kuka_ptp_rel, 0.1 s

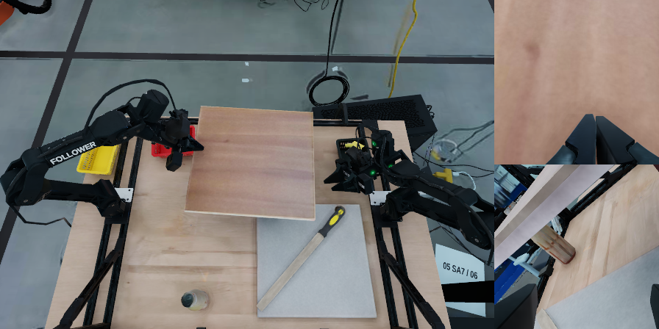R joints -61 51 9 7 -81 10, 49 -240 166, -37 92 -11, 68 19 -71, 52. L joints 37 67 57 -35 29 22, 129 160 242, -1 -78 -62, -100 -3 5, 0. Camera -274 12 1025, 41 1 -91, 2 -100 0

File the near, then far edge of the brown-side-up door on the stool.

R: PTP_REL {A1 0.40, A2 -0.04, A3 -0.22, A4 0.17, A5 0.34, A6 -0.66}
R: GRIP(52.3)
L: PTP_REL {A1 -0.11, A2 0.12, A3 -0.31, A4 0.16, A5 -0.41, A6 -0.07}
